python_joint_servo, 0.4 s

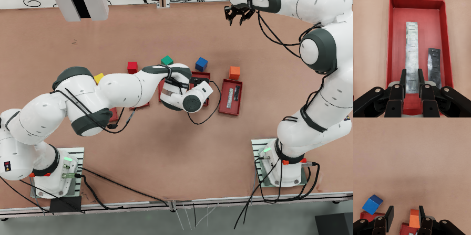R joints 9 11 8 -108 -3 121 20, 590 -351 254, 3 1 -100, -5 -100 -1, 45. L joints -78 47 12 -94 47 153 -104, 332 -156 33, 55 -16 -82, -17 -98 7, 19. Camera -308 -25 1214, 40 -2 -92, -5 -100 0
right.servo_j([0.152, 0.193, 0.141, -1.882, -0.046, 2.105, 0.351])
right.gripper.move(0.045)
left.servo_j([-1.361, 0.821, 0.209, -1.636, 0.826, 2.666, -1.816])
left.gripper.move(0.019)

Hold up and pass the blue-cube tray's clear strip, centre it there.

right.servo_j([0.153, 0.239, 0.145, -1.821, -0.053, 2.062, 0.318])
left.servo_j([-1.380, 0.870, 0.238, -1.596, 0.841, 2.687, -1.868])
left.gripper.move(0.000)
